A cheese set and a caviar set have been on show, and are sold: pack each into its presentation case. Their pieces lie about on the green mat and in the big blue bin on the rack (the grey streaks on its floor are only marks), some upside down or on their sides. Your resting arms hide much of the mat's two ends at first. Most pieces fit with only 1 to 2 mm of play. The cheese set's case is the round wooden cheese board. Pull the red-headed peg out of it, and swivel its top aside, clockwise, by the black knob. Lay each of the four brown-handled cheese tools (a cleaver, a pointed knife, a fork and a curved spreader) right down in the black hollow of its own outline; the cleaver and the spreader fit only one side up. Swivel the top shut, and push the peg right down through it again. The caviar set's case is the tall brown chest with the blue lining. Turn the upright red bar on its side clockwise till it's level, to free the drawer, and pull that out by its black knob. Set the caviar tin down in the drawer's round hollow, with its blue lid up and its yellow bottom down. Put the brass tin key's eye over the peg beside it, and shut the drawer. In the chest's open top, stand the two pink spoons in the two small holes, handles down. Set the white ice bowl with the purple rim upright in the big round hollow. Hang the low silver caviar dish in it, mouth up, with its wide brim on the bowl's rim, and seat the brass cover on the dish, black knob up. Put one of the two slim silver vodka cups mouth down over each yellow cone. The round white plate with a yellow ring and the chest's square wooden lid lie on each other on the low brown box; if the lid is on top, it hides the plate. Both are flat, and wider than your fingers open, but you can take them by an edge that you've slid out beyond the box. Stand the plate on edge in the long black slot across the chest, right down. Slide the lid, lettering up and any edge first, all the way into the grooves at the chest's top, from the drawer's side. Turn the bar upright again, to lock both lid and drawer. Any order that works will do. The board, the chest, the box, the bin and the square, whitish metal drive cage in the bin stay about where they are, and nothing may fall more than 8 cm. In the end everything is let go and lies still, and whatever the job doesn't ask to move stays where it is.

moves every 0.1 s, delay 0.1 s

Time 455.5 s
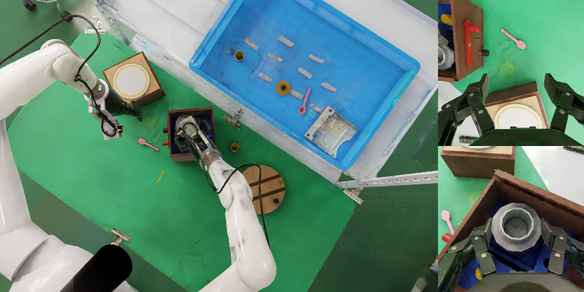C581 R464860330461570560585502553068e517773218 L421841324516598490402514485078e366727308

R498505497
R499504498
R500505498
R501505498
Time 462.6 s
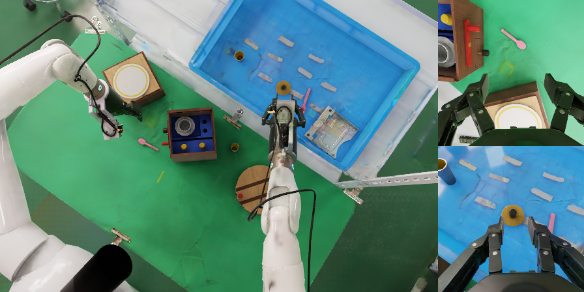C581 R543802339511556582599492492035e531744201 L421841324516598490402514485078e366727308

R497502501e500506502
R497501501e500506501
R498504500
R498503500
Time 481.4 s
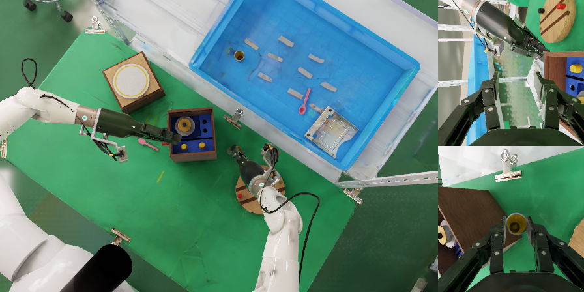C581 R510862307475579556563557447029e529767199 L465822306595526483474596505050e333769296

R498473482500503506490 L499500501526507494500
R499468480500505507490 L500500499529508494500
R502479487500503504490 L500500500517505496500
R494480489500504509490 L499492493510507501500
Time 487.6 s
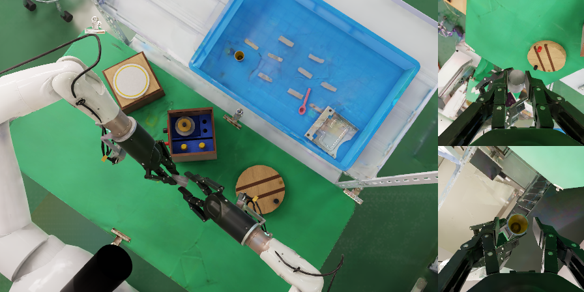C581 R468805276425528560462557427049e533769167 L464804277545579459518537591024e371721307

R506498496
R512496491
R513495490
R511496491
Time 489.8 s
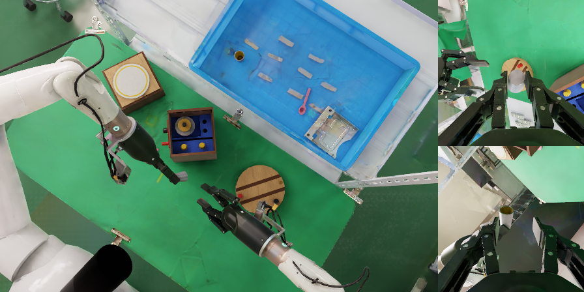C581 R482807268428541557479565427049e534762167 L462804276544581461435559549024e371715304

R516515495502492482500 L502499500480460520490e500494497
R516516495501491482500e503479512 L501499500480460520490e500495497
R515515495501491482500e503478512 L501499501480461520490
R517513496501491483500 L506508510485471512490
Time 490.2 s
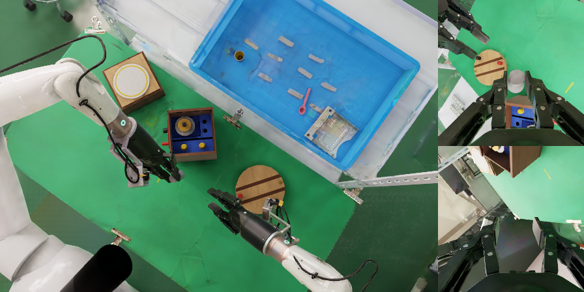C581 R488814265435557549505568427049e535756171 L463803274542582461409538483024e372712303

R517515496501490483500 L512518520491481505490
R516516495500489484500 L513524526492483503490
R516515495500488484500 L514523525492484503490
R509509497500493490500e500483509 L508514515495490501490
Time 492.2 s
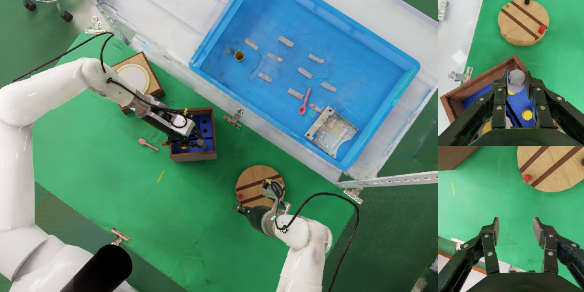C581 R513837256471595515586532461049e532734194 L481839306560575471455501411024e378739311

R506505499498495496500e496492509 L502510502
R505506497498495496500e495490509 L501511500
R505503502500495496500 L501512502
R504502501500496497500 L502508502
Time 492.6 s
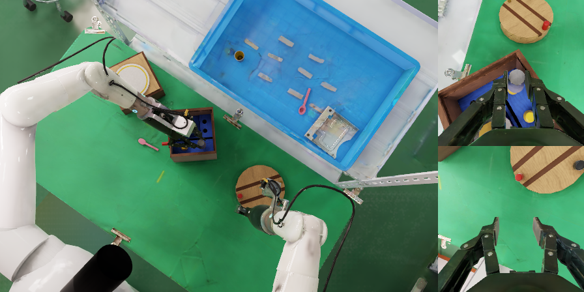C581 R515840255475596511590527467049e530732197 L481845307561574472457501410024e379743312

R505502500499497497500 L502506502
R505503500499497498500 L502506501
R504503500499497498500 L502506501
R504504498499497498500e496492504 L502506501
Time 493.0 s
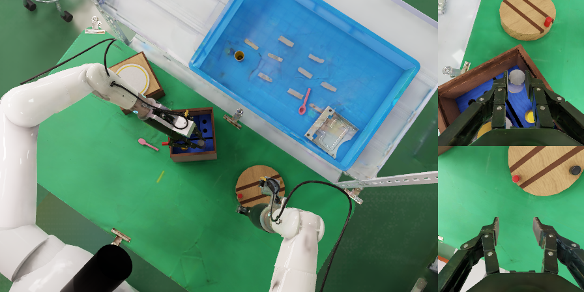C581 R517841255478597509593524471049e530731199 L481848307561574472457501410024e379746312

R503503498499497498500e496490503 L502504501
R501499503 L502501501
R500498503 L502499501
L502498501
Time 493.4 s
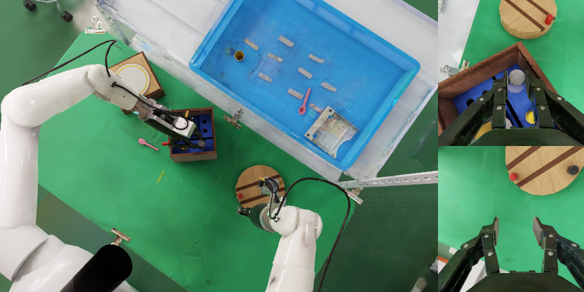C581 R517842254479598507594522473049e529729200 L481850307561574472457501410024e380747312

L501498500
L502498500
L501499501
hold
hold
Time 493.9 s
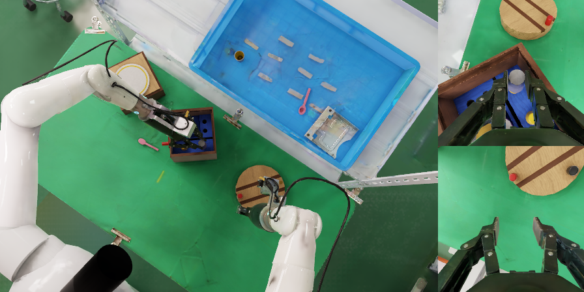C581 R518842254479598507594522474049e528729200 L481849307561574472457501410024e380747312

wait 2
L500503501
L500506501
L499505500499501501490
L500505498
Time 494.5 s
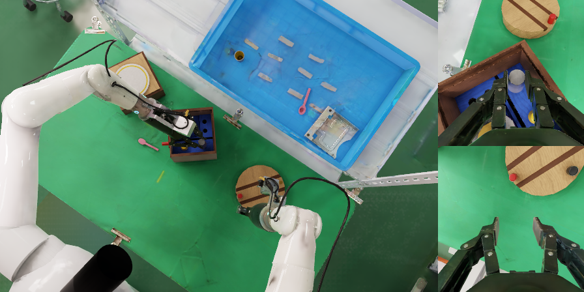C581 R518842255479598507594522474049e528729200 L481851308561574472457501409024e380748312

L501506498
L500506497
L500505498
L501504498
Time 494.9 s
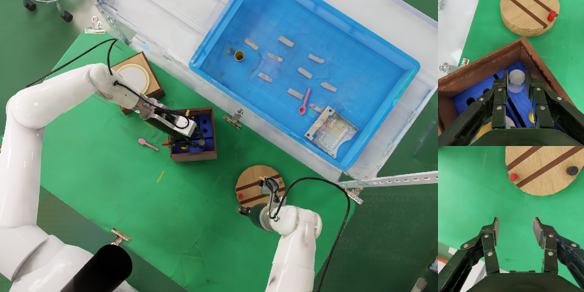C581 R518842255479598507594522474049e528729200 L481853308561574471457500410024e382750312

L500505498
L501505498
L500505498
L501505498
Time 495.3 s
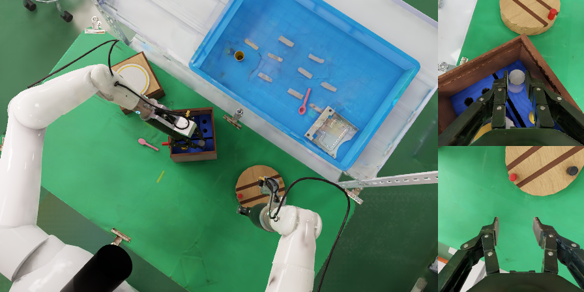C581 R518842255479598507594522474049e528729200 L481854308560574471457500410024e382751312

L501503499
L500502499
L500500500
hold
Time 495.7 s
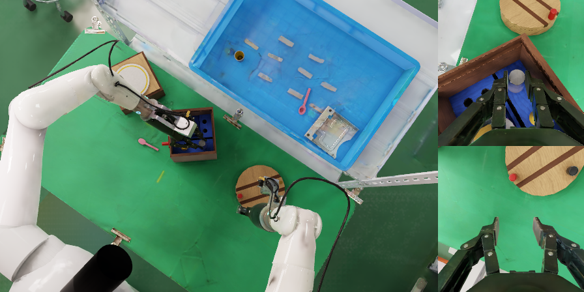C581 R518842255479598507594522474049e528729200 L481855308561574471457500410024e382752312

hold
hold
L500500500500500500514
L500500500500500500510
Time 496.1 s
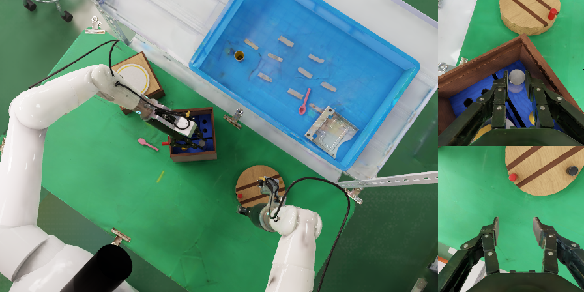C581 R518842255479598507594522474049e528729200 L482855308561574471457500410025e382752312

L500500500500500500507
hold
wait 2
L497494501
L494488502
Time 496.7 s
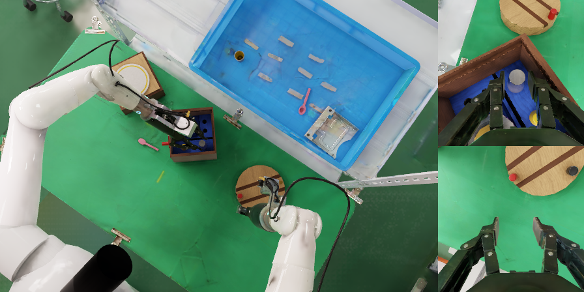C581 R518842255479598507594522474049e528729200 L482854308561574471457500410033e382751312

L488477505
L484469507
L489479506
L495495501
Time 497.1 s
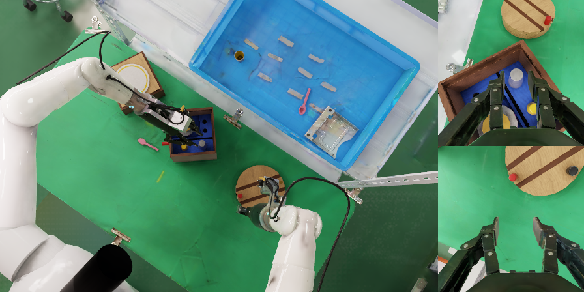C581 R518842255479598507594522474049e528729200 L478845310561574471457500410033e378745312

L496502498
L498501499
L498502499
L498502500
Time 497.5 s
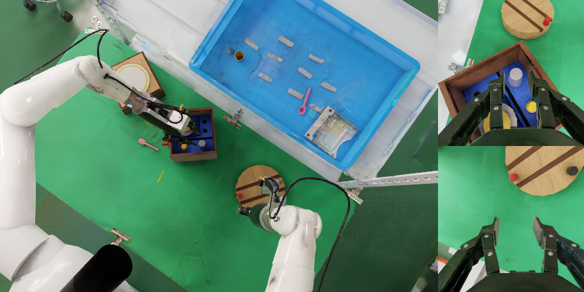C581 R518842255479598507594522474049e528729200 L477844310561574471457500410033e378744312

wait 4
R498492513504497499500 L500500500491490504500
R496484525508494499500 L500500500483480508500
R495479532509492498500 L501499499480477509500
R497485521506495499500 L503498499487485506500
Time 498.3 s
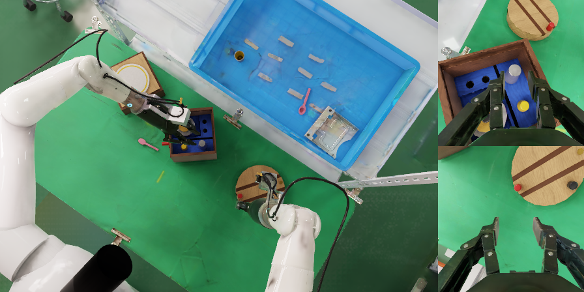C581 R517838261480597513595522480049e528727200 L477845310561574470476481405033e378744312

R496485522506495499500 L502498500487485506500
R496482526508494499500 L503498500482479509500
R494479532510493498500 L502499500480477510500
R497486521506496499500 L503498498487486506500
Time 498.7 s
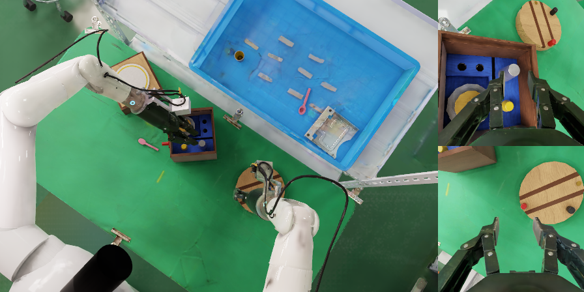C581 R515831271480596522597522491049e527725201 L477844311560574469507457410033e379742312

R497486520506496499500 L502498499487486506500
R495482525508495499500e497492500 L502498499482480508500
R494478531510494498500e497492500 L502498499481477509500
R496485521507496499500 L502498498487485506500
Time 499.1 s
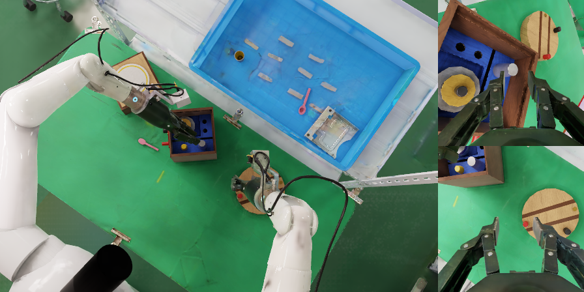C581 R513824282480593530598521500049e526723201 L478844312561573468535440429033e381742311

R496486521506496499500 L502498499487485506500
R496483525508495498500 L502499499482479508500
R494480531510494498500 L502499499480477509500
R497486520507496499500 L502499499487485506500
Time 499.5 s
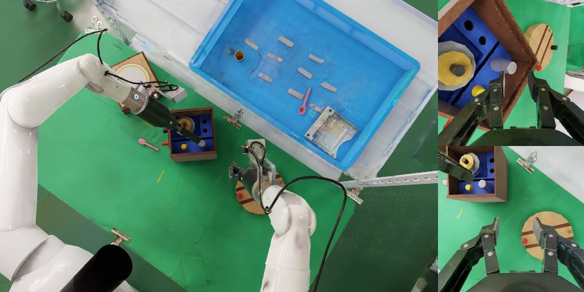C581 R511817292479590539598519509049e526722202 L478844312562572468559431458033e382740311

R497486520506497499500 L502498499487486506500
R495483526508496498500 L503498499482480508500
R494479531510496498500 L502499499480478509500
R496486520507497499500 L501499498487485506500
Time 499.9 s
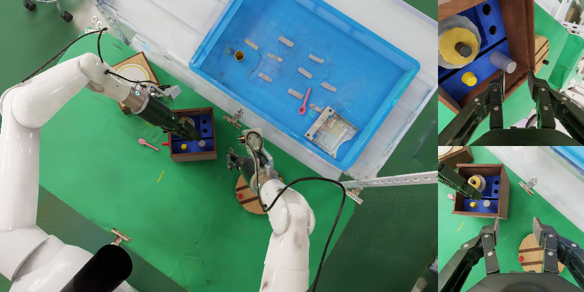C581 R509810302479585548598515516049e525722202 L478845313563571468574433494033e384740311

R497486520507497499500 L502498499487485506500
R496483526508497498500 L502498499482479509500e500501500
R496480530510497498500 L502499499480478510500e501501500
R496487520507497499500 L502499499487486505500
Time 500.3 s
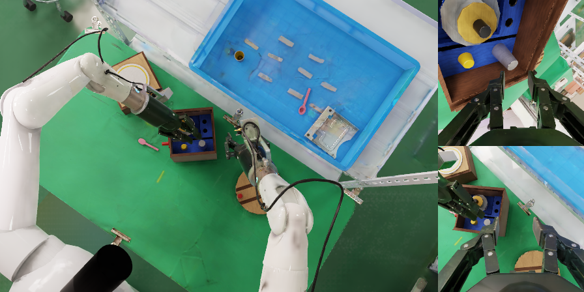C581 R508802313478579557597511522049e525722203 L477845313563571468577445532033e384739311

R496489519506498499500 L502499499487485506500
R496485526508498499500 L501499498482479509500
R494480531510496498500 L502499500481478509500
R496488520506498499500 L502499499487485506500
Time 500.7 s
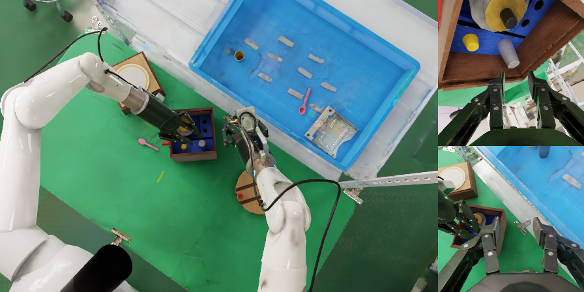C581 R506795323478573565596506527049e525723204 L477845313564570469569465563033e385739311

R496488520506499499500 L497495499492492501500
R496484526508498498500 L493490500492493497500
R494481530510498498500 L490488502491491496500
R496488520507499499500 L494492500494494497500
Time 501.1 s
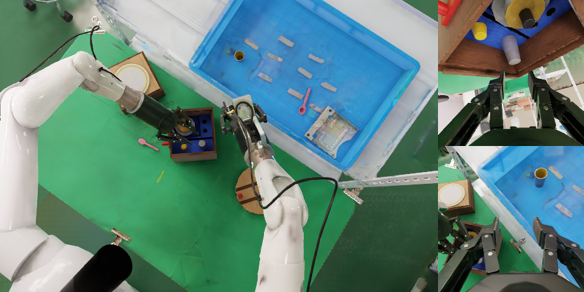C581 R504788333477565572596501529049e524724206 L474844314568567469559476577033e382739311

R497492521506499498500 L494491500494494497500
R498492530508500498500 L493488501492492496500
R497490535510500498500 L489488501491491496500
R498496522506500499500 L494491501494495497500
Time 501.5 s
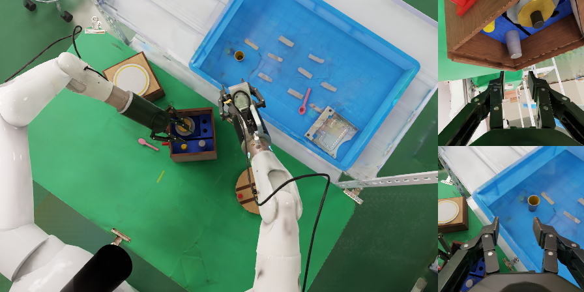C581 R504782344479557579595495529049e524727209 L470840314573561470550481584033e373740311

R502510519504502499500 L494490501494495496506
R508520523504503498500 L493487501493492495506
R508526524504503498500 L490489501492491496500
R505518516503502499500 L495491502495495497500
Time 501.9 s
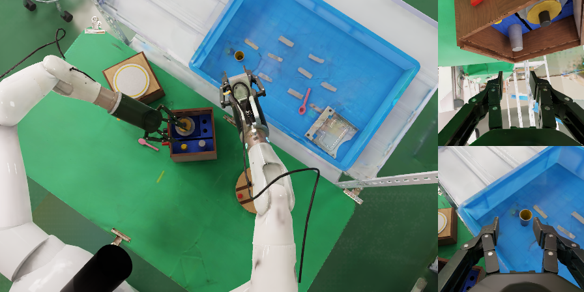C581 R506786353482551584596491526049e523732212 L466837314579554472541487590038e366742311

R504517510501502500500 L496492502495496497500
R506517509501503500500 L496492501495496497500
R505519507501503499500 L496493502496496497500
R503515506 L498493500497496497500
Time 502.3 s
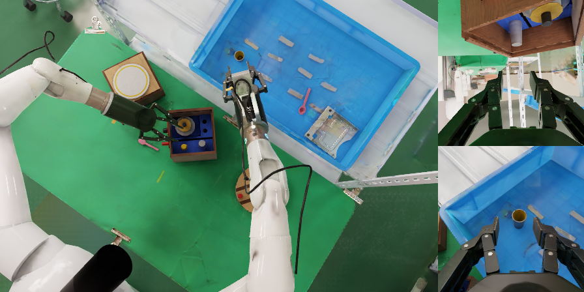C581 R508792358486549586597490521049e523737215 L464835315583549473535492593038e361744310

R502511505500501499500e499511504 L498494499497497498500
R502510504 L499495502498498499500
R501511502500501499500 L500495502498498499500
R502510502 L499496501498498498500
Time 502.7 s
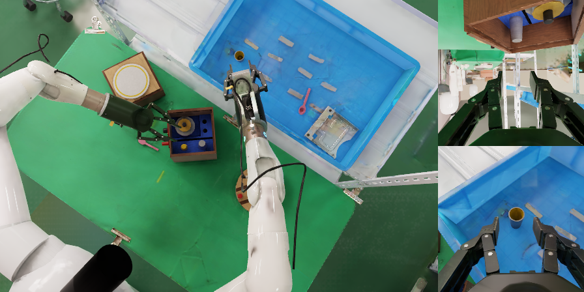C581 R510796360489548587597489519049e522740217 L463833315585547475531495595038e358744310

R501508503 L499496500498498498500
R502508503500501500500 L499496500
R500506501 L500496500
R499503500 L501497501
